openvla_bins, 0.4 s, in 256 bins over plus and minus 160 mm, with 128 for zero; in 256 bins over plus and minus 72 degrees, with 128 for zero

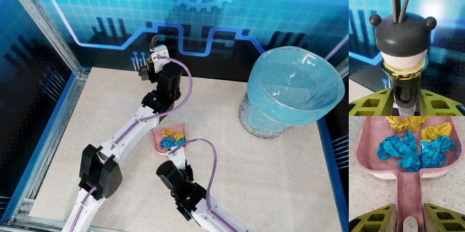R 1 180 719, -14 -25 96, 98 -15 11, 24. L -70 -213 704, -34 -79 50, 94 -32 13, 23. Camera 763, -1 -45 -89

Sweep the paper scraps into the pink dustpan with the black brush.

128 127 128 128 128 128 0 128 129 129 128 128 128 0
